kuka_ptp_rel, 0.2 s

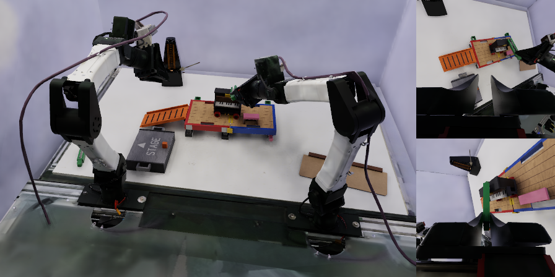R joints 37 84 55 1 4 72, 347 -22 185, 75 47 -47, -19 -53 -83, 16. L joints -1 65 66 -38 28 -11, 306 212 255, 69 -48 -54, -27 -87 42, 30. Camera -714 -79 863, 77 11 -63, 14 -99 0

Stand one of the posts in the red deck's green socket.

R: PTP_REL {A1 3.57, A2 -0.72, A3 -4.04, A4 6.87, A5 -0.26, A6 2.84}
R: GRIP(0.0)
L: PTP_REL {A1 1.81, A2 -1.71, A3 -4.18, A4 2.44, A5 5.13, A6 -3.40}
L: GRIP(30.0)
